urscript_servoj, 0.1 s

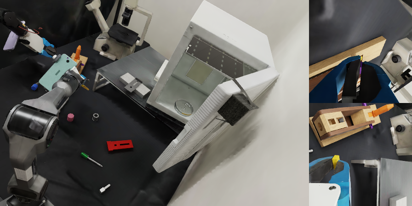R joints 27 89 -65 23 23 44, 441 -38 143, 64 42 -64, 72 -3 70, 8. L joints 6 104 -83 -14 38 35, 541 236 92, 67 -13 -73, 69 46 55, 0. Camera -174 -509 867, 74 13 -66, 47 -80 37
servoj([0.4708, 1.5546, -1.1301, 0.3946, 0.4078, 0.7726]) # right
rq_move(241) # right
servoj([0.1005, 1.8179, -1.4413, -0.2395, 0.6702, 0.6075]) # left
rq_move(255) # left

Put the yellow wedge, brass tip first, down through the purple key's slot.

servoj([0.4739, 1.5767, -1.1453, 0.4679, 0.3098, 0.9137]) # right
rq_move(255) # right
